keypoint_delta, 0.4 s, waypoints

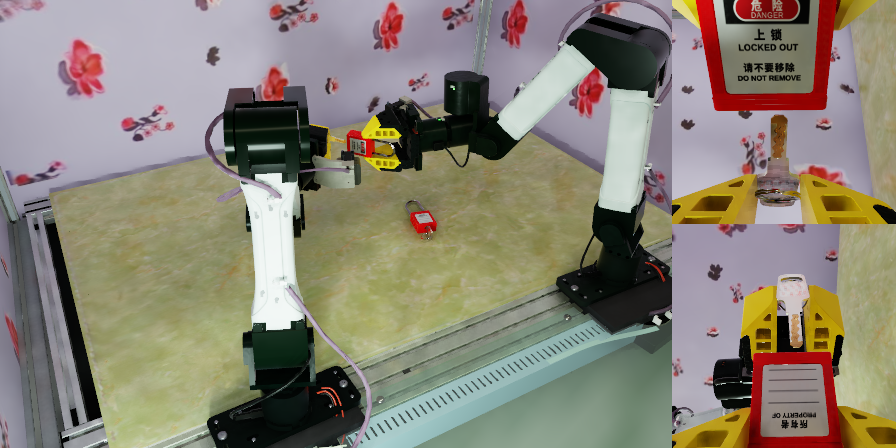R 57 502 942, -98 6 -21, 5 100 7, 38. L -22 506 965, 43 -6 90, 4 100 5, 20. Camera 693, 0 58 81, 100 0 0

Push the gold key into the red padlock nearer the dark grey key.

R500501500501538504497463499 L512498493501479499502519501
